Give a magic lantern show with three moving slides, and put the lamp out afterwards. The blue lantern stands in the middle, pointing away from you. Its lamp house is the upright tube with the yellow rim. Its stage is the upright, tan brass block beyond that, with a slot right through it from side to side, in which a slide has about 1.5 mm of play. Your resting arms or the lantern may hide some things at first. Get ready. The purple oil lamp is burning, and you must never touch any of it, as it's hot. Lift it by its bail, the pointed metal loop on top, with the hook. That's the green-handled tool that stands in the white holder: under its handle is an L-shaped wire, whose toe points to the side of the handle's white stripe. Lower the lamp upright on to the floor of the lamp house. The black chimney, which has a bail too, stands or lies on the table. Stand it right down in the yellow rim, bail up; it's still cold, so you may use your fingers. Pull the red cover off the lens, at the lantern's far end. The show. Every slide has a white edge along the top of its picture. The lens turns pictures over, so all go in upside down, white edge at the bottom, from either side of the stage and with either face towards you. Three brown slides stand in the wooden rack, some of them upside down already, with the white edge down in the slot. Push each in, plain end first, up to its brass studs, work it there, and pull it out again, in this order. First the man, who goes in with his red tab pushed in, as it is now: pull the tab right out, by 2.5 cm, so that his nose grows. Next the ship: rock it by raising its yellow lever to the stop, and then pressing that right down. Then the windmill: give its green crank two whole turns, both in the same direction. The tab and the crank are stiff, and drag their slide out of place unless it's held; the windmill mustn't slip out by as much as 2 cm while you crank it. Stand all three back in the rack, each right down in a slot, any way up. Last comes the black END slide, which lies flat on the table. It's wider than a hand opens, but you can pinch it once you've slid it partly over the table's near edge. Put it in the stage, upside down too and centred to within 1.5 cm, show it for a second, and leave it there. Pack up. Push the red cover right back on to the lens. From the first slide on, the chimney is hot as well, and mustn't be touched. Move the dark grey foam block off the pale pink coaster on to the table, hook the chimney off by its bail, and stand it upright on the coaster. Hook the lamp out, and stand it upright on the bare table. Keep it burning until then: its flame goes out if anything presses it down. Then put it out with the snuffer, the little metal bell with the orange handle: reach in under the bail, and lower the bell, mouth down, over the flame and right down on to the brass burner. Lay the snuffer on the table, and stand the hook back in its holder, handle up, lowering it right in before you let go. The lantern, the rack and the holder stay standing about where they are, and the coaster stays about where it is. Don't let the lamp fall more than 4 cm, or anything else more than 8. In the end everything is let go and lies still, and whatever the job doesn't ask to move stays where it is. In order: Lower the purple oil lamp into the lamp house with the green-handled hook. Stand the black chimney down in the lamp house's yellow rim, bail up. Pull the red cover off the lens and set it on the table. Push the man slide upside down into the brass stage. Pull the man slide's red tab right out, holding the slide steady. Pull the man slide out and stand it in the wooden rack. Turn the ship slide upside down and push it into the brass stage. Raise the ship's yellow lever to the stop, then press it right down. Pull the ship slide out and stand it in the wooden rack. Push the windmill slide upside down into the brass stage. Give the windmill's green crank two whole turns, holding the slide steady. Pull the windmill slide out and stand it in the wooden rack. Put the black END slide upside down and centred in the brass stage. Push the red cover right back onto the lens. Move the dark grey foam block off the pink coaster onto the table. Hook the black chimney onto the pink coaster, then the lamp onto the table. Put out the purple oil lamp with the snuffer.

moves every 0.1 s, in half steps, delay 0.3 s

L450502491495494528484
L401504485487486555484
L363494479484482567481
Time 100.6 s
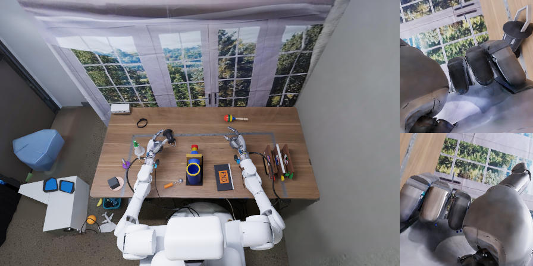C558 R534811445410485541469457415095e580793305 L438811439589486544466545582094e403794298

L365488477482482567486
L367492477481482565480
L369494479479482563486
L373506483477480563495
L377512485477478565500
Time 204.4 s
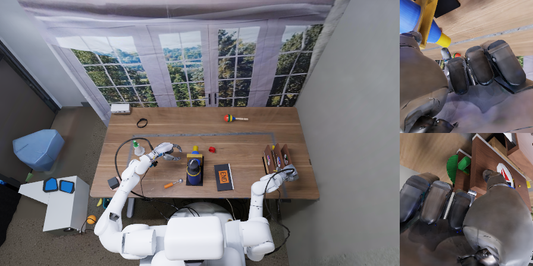C558 R622833392502594534400503496010e557803282 L461820412557582497506500600037e386782299

R500514498
R500516498
R500514498
R500508498
R498506498
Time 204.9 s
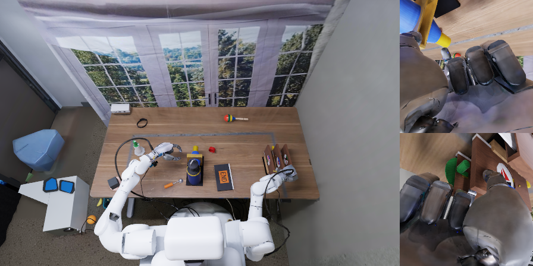C558 R622835392502594534400503496010e556803282 L461820412557582497506500600037e386782299

R498504498
R500504498
R500504498
R498504498
R500504498
R500504498
R500504498
R500500500
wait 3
R500500500500500500528
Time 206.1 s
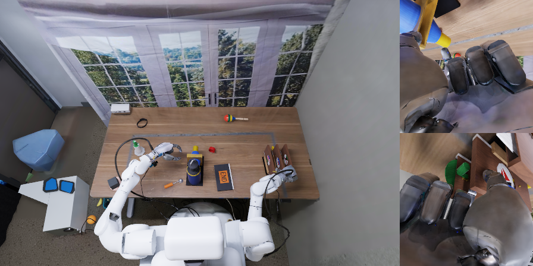C558 R622836392502594534400504496010e556803282 L461820412557582497506500600037e386782299

R500500500500500500528
R500500500500500500517
hold
hold
hold
hold
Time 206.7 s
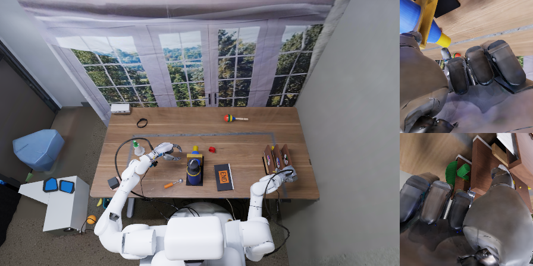C558 R622837392502594533400503496031e556803282 L461820412557582497506500600037e386782299

R500472492
R499446482
R522428495498498500500
R542426510492496500500
R571464524480500499505
R582512532470502502505
R551524521480502505500
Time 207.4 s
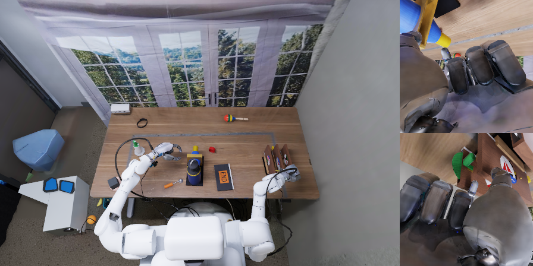C558 R625827390500595531400502495032e561802283 L461820412557582497506500600037e386782299

R520504509
hold
hold
hold
R498518504
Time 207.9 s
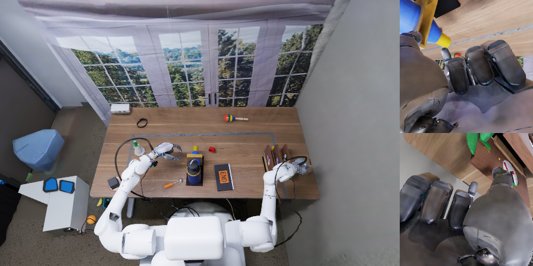C558 R637826394500598517400501495035e572799295 L461820412557582497506500600037e386782299

R498534508
R496540506
R496536508
R496532508
R496530506
R496518504500498500463
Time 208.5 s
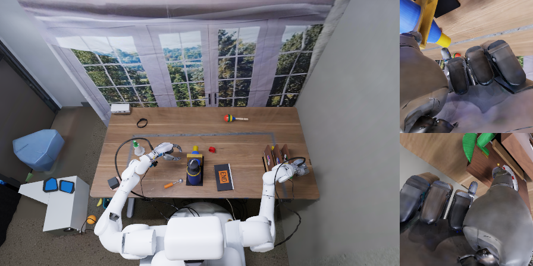C558 R637831395500598517400500495035e571800295 L461820412557582497506500600037e386782299

R496508502500498500463
R498502500498500500493
R498502500498500502494
R496502502500500500494
R496502502
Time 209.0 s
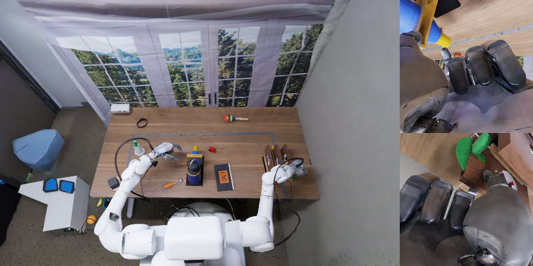C558 R636836396500598517400501495010e569800295 L461820412557582497506500600037e386782299

hold
hold
hold
R500478500
R502456500
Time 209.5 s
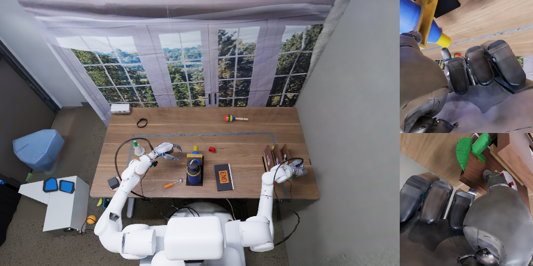C558 R636836396500599517400501495010e569800295 L461820412557582497506500600037e386782299

R500422508506494498494
R497400516512488499494
R491384522516480497494
R487376521518476495494
R463382524518468493494
R445392525518460493494
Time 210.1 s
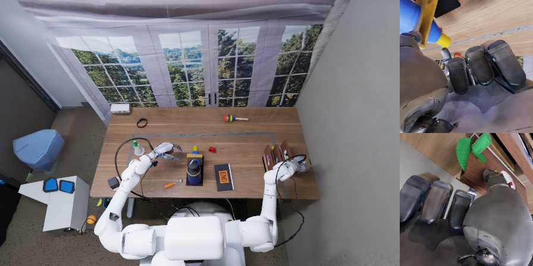C558 R634822398497598521401500488010e574798294 L461820412557582497506500600037e386782299

R417430524514452493494e529490451
R403458519510452493494e525490447
R391500512502452494494
R389520510498454494494
R392540506496456494494
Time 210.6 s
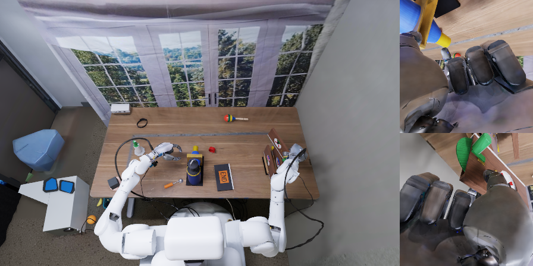C558 R617798406490594532412507454010e581796287 L461820412557582497506500600037e386782299

R392550506496456496494
R394560504494458498494
R398564503492460498494
R398568501492460500494
R398570501492458500494
